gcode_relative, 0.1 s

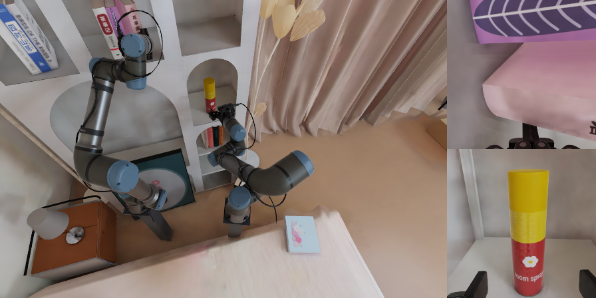R 488 -143 1193, 86 43 -26, 45 -89 0, 88. L 494 174 1569, 86 20 -47, 46 11 88, 1. Camera -476 -264 2142, 57 5 -82, 9 -100 0

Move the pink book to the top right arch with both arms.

T2 G91 G1 X-1.2 Y1.4 Z-0.3 A0.0 B0.0 C0.0 S0.0
